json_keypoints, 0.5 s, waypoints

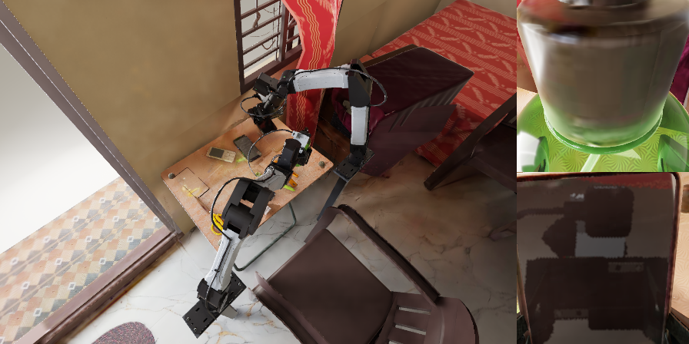R 392 -210 127, 35 12 -93, -21 -96 -20, 77. L 183 -226 120, 27 -90 -35, -96 -28 0, 65. Camera -152 353 946, 38 -37 -85, -70 -71 0
{"right": {"points": [350.4, -224.7, 238.3, 402.4, -163.9, 136.7, 382.1, -256.3, 116.9]}, "left": {"points": [150.5, -118.4, 161.9, 141.9, -238.4, 120.2, 223.4, -214.1, 120.5]}}

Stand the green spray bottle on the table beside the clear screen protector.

{"right": {"points": [350.6, -224.7, 238.4, 398.2, -183.1, 132.6, 386.4, -237.1, 121.1]}, "left": {"points": [150.3, -117.4, 193.0, 162.1, -234.7, 161.4, 204.8, -222.0, 161.6]}}
